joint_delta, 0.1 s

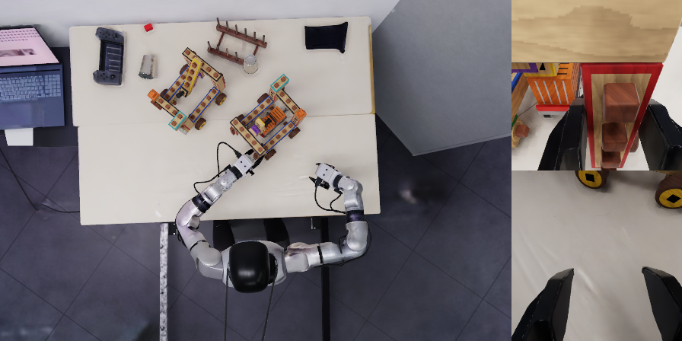R joints -30 -92 36 7 59 7 56, 280 -250 111, 39 59 -71, 84 -55 -1, 51. L joints -57 38 -50 0 -57 22 0, 368 -50 124, 57 -77 -28, -80 -60 1, 31. Camera 240 -24 1505, 5 -1 -100, -9 -100 0

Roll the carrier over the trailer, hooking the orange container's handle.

R500500500500500500500501 L485470495541515491497469
